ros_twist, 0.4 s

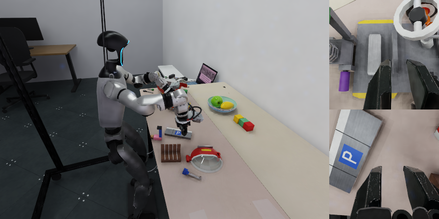R 300 -263 74, 15 12 -98, -3 -99 -12, 23. L 378 87 56, 63 -32 -71, -49 -87 -3, 18. Camera 69 -845 587, 20 83 -53, 97 -23 0

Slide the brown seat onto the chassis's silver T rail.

right_twist: {linear: {x: -0.052, y: -0.073, z: -0.008}, angular: {x: -0.22, y: 0.19, z: -0.18}}
right_gripper: {position: 0.022}
left_twist: {linear: {x: 0.000, y: 0.000, z: 0.000}, angular: {x: 0.00, y: 0.00, z: 0.00}}
left_gripper: {position: 0.018}
